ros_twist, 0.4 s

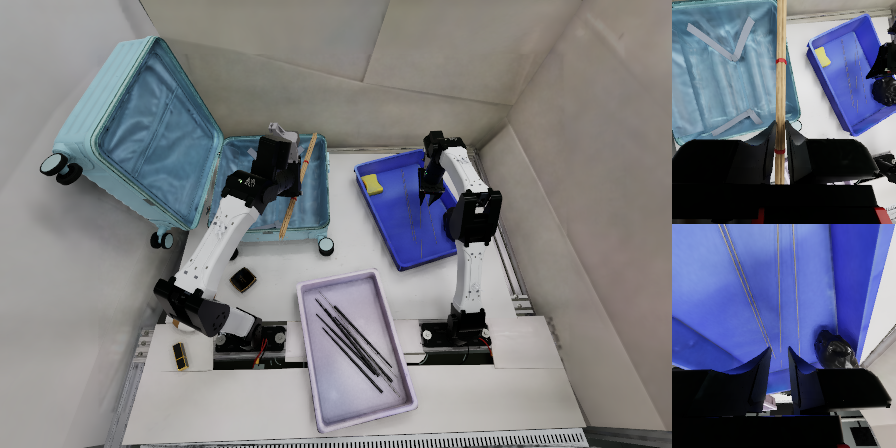R 445 -277 83, 10 -2 -100, -13 -99 1, 27. L 348 157 306, 74 -22 -63, -20 -97 10, 14. Camera -167 58 946, 52 -1 -86, -2 -100 0

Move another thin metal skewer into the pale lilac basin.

right_twist: {linear: {x: -0.001, y: 0.001, z: -0.051}, angular: {x: 0.00, y: 0.01, z: 0.01}}
right_gripper: {position: 0.027}
left_twist: {linear: {x: 0.000, y: 0.000, z: 0.000}, angular: {x: 0.00, y: 0.00, z: 0.00}}
left_gripper: {position: 0.000}
